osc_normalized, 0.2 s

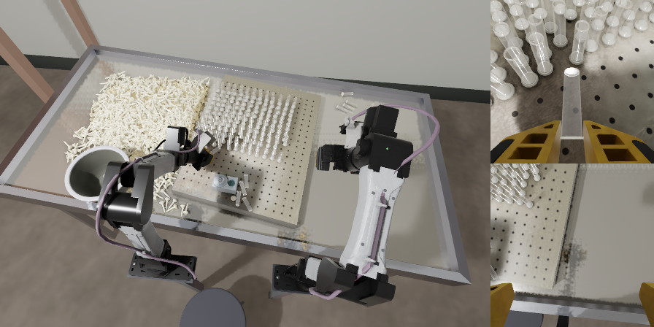R 272 -272 351, 45 0 -89, 1 -100 1, 94. L 405 137 109, 53 -51 -68, -66 -75 6, 15. Camera -103 -25 958, 49 2 -87, 8 -100 2

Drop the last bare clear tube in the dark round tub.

[0.000, 0.000, 0.000, 0.000, 0.000, 0.000, -1.00, -0.006, -0.001, -0.008, 0.001, 0.002, 0.004, 0.77]
